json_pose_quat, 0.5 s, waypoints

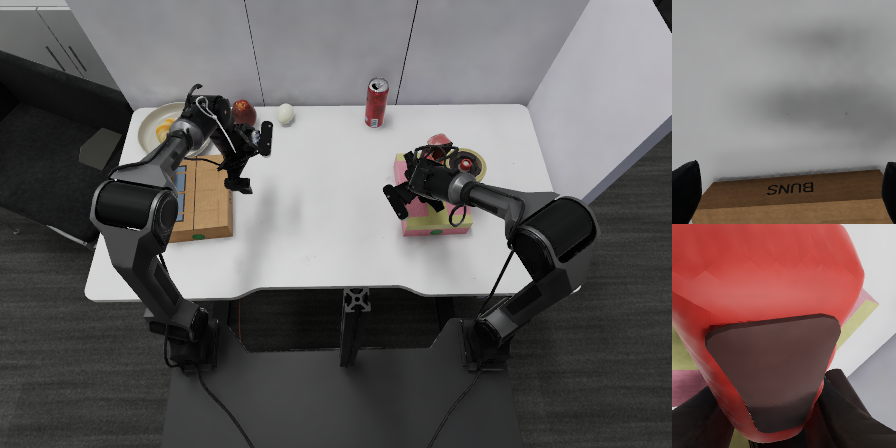R 334 -195 129, 51 -16 -85, 78 50 37, 31. L 352 207 158, 9 -14 -99, -100 2 -9, 99. Camera -187 14 934, 46 -1 -89, 0 -100 1
{"right": {"position": [0.334, -0.195, 0.129], "rotation": [0.269, 0.497, 0.822, 0.064], "gripper": 0.031}, "left": {"position": [0.352, 0.207, 0.158], "rotation": [0.017, 0.695, -0.714, 0.082], "gripper": 0.099}}

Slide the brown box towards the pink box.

{"right": {"position": [0.336, -0.191, 0.111], "rotation": [0.269, 0.500, 0.821, 0.055], "gripper": 0.000}, "left": {"position": [0.347, 0.283, 0.173], "rotation": [-0.026, 0.694, -0.715, 0.074], "gripper": 0.100}}
